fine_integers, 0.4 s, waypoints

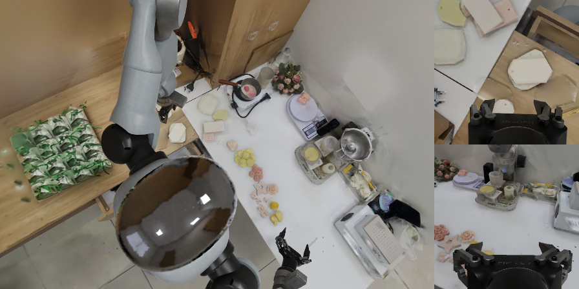R 301 -348 154, 79 20 -58, 26 -97 1, 102. L 206 364 66, 3 -7 -100, -92 -40 0, 72. Camera -5 -4 1174, 26 12 -96, 78 -61 14
30111,-34828,15355,-26756,-3582,-13865,10180,20598,36401,6614,25948,-16929,984,7235

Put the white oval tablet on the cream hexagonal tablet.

30111,-34828,15355,-26756,-3582,-13865,10180,21195,43054,6474,21299,-21092,2205,7210
